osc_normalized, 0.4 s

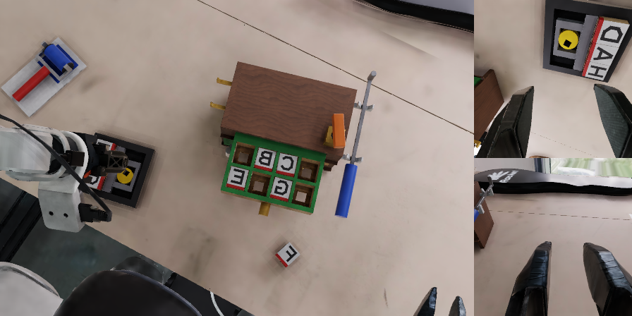R 235 -267 140, 96 17 -20, 17 -98 0, 27. L 178 199 97, 25 -16 -96, -34 91 -24, 48. Camera 146 -27 832, 17 10 -98, 50 -87 0

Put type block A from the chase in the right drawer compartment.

[0.000, 0.000, 0.000, 0.000, 0.000, 0.000, 0.32, -0.035, 0.088, -0.096, 0.215, -0.019, -0.102, -0.18]
